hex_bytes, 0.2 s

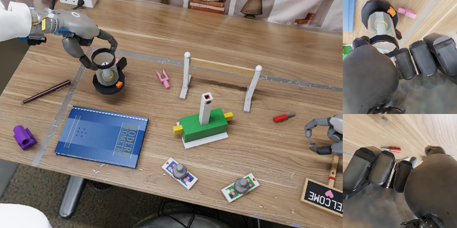R 368 803 401, -51 86 2, 4 5 -100, 25, tips -43 -147 234, -40 -178 233, -11 -138 135, 9 -142 131, 21 -151 119. L -197 710 608, 13 99 -10, 48 3 88, 61, tips -61 138 231, -64 214 230, -18 148 133, 0 151 127, 13 162 117. Camera 903, 0 86 52, 100 0 0

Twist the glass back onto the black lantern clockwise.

800800800800800800B438008008008008008008008008008008008008008008008BF8418D87E180176DCED800800800800800800800800800800800800800800800
